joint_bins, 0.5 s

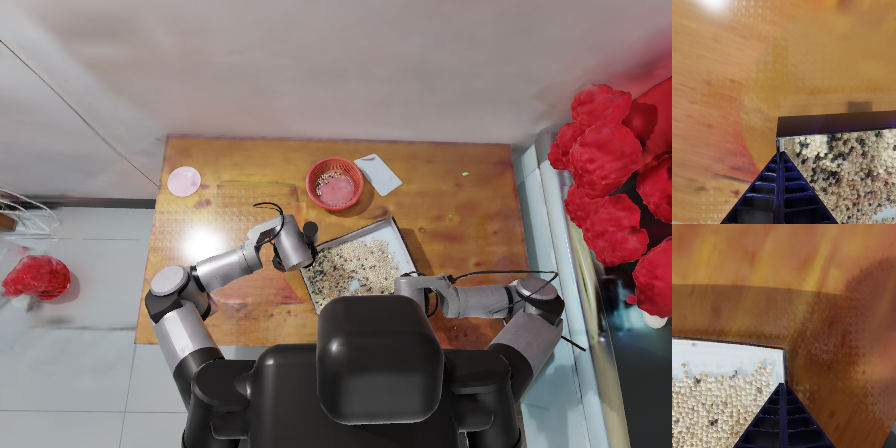R joints -44 -53 70 -136 -34 104 66, 227 -209 71, 22 -29 -93, -92 -39 -9, 2. L joints -53 43 -56 -106 56 91 4, 330 121 72, 8 2 -100, 31 -95 1, 3. Camera 77 31 1231, 31 -2 -95, -3 -100 1

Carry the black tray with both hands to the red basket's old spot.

122 111 133 128 112 118 163 0 94 89 121 198 135 120 181 0
